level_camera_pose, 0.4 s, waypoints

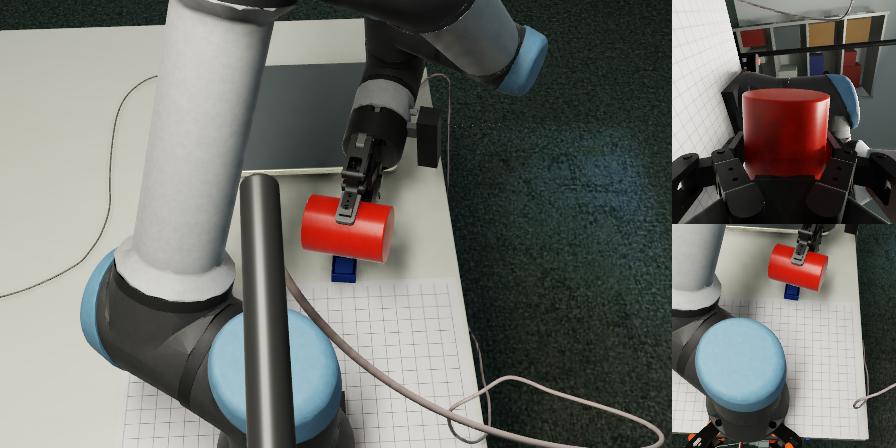R 16 788 561, -25 12 -96, -10 -99 -10, 64. Camera 918, 0 81 59, 100 0 0
R504697390475512404490401490064

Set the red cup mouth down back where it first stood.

R483700388522510403423440476023
